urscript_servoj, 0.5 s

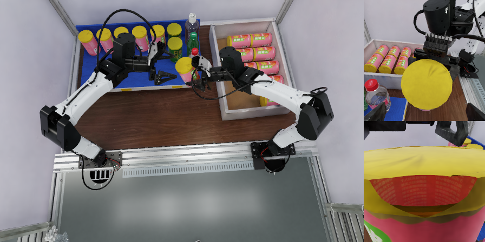R joints 42 88 65 -3 -33 -15, 275 -30 247, 20 90 -37, 98 -22 0, 68. L joints -36 91 80 -13 51 14, 279 36 321, 1 -97 -26, -100 -4 8, 92. Camera -181 21 1031, 32 -1 -95, -6 -100 -1
servoj([0.7333, 1.5308, 1.1369, -0.0572, -0.5692, -0.2537]) # right
rq_move(69) # right
servoj([-0.6305, 1.5894, 1.3907, -0.2232, 0.8849, 0.2422]) # left
rq_move(3) # left

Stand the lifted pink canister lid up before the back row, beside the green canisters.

servoj([0.7315, 1.5261, 1.1370, -0.0672, -0.5743, -0.2581]) # right
rq_move(89) # right
servoj([-0.6274, 1.5857, 1.3896, -0.2300, 0.8843, 0.2439]) # left
rq_move(0) # left
